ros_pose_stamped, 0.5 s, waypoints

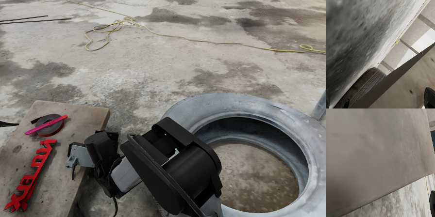R 364 184 83, 77 52 -37, 48 -11 87, 96. L 364 497 64, 70 -63 -33, 59 25 77, 96. Camera -126 -109 630, 79 15 -59, 18 -98 0
right_pose: {position: {x: 0.3640, y: 0.1844, z: 0.0835}, orientation: {x: 0.516, y: 0.645, z: 0.537, w: 0.170}}
right_gripper: {position: 0.0963}
left_pose: {position: {x: 0.3644, y: 0.4971, z: 0.0644}, orientation: {x: 0.609, y: 0.542, z: 0.064, w: 0.575}}
left_gripper: {position: 0.0962}

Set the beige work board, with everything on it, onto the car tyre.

right_pose: {position: {x: 0.3612, y: 0.2015, z: 0.1091}, orientation: {x: 0.484, y: 0.685, z: 0.523, w: 0.154}}
right_gripper: {position: 0.0959}
left_pose: {position: {x: 0.3755, y: 0.4725, z: 0.0884}, orientation: {x: 0.596, y: 0.508, z: 0.075, w: 0.618}}
left_gripper: {position: 0.0952}
